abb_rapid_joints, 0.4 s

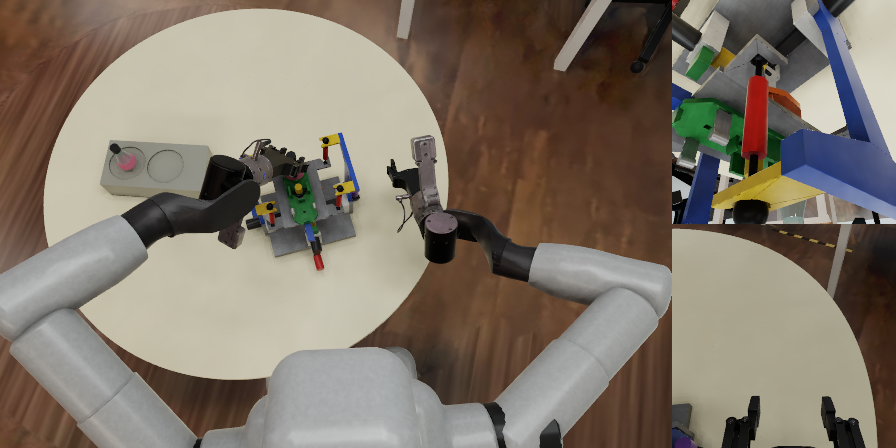R joints 81 55 -109 -111 99 -4 -51, 544 -199 150, 86 5 -50, 6 -100 0, 52. L joints -118 33 126 -95 53 -28 -16, 546 51 236, 52 -38 -76, 59 81 -1, 36. Camera 63 -4 1176, 33 -2 -94, -11 -99 -2
T_ROB_R: MoveAbsJ [80.9,55.0,-108.9,-111.5,99.2,-4.3,-51.2], vmax, fine, tool0;
T_ROB_R: g_MoveTo 52.4;
T_ROB_L: MoveAbsJ [-118.3,33.3,126.5,-95.2,53.3,-27.7,-15.7], vmax, fine, tool0;
T_ROB_L: g_MoveTo 36.2;

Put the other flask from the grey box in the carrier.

T_ROB_L: MoveAbsJ [-121.9,33.7,124.9,-94.7,50.8,-31.9,-15.6], vmax, fine, tool0;
T_ROB_L: g_MoveTo 37.1;
